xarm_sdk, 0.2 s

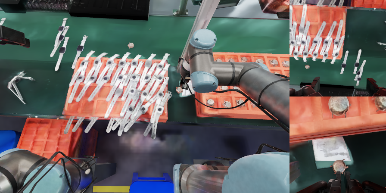R 429 -185 68, 0 0 -100, -99 17 0, 10. L 368 370 416, 49 0 -87, -1 100 0, 88. Camera 76 -5 737, 39 1 -92, 1 -100 -1
right.set_servo_cartesian([429.4, -185.1, 67.6, -180.0, 0.0, -99.6])
right.set_gripper_position(98)
left.set_servo_cartesian([368.2, 369.8, 416.0, -179.8, 29.2, -179.4])
left.set_gripper_position(850)

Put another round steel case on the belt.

right.set_servo_cartesian([432.8, -189.2, 63.2, -180.1, -0.1, -100.0])
right.set_gripper_position(101)
